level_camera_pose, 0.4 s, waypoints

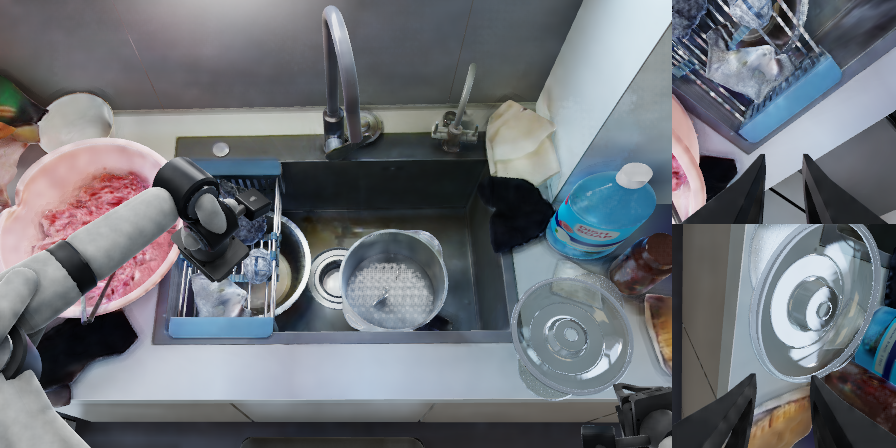R 415 964 140, -12 82 57, -17 -58 80, 33. L -202 902 332, -2 100 -6, 75 -2 -66, 23. Camera 1287, -2 91 41, 100 2 0
R604741285488582557483442580033 L449726333498600494575498434023

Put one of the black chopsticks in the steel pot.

R604741285488582557483442580034 L427720334499600494596499471021
